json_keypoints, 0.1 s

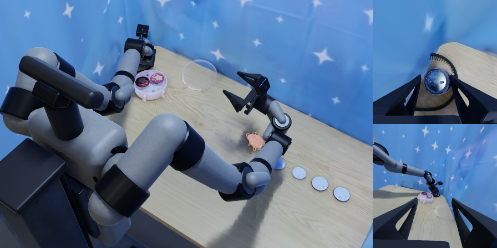R 524 -93 205, 3 99 16, 97 -7 24, 75. L 603 342 24, 52 37 -77, 47 -88 -11, 65. Camera -330 -496 1177, 52 35 -78, 56 -83 0
{"right": {"points": [521.0, -211.5, 185.5, 478.7, -89.9, 193.5, 570.2, -96.4, 216.3]}, "left": {"points": [540.4, 297.3, 116.5, 623.0, 304.9, 19.9, 583.1, 379.1, 28.8]}}

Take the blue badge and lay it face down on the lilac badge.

{"right": {"points": [521.1, -211.5, 185.6, 478.7, -90.0, 193.5, 570.2, -96.3, 216.3]}, "left": {"points": [540.2, 294.7, 115.5, 624.3, 299.5, 18.4, 581.0, 380.1, 28.4]}}
